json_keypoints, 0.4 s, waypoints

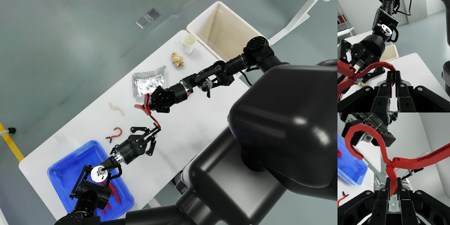R 346 74 329, 29 96 3, 52 -18 84, 13. L 252 102 330, -5 -97 -22, -95 11 -29, 8. Camera 112 169 1121, 19 -18 -96, -67 -74 0
{"right": {"points": [311.2, -41.3, 326.0, 337.0, 76.6, 315.3, 354.3, 70.7, 343.1]}, "left": {"points": [257.5, 219.1, 357.0, 238.7, 103.8, 326.4, 265.1, 100.7, 334.3]}}

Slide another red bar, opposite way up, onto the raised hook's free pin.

{"right": {"points": [310.1, -41.3, 325.5, 331.2, 78.1, 309.8, 355.9, 69.7, 348.7]}, "left": {"points": [257.7, 219.2, 356.9, 242.7, 103.5, 327.3, 261.8, 101.3, 333.0]}}
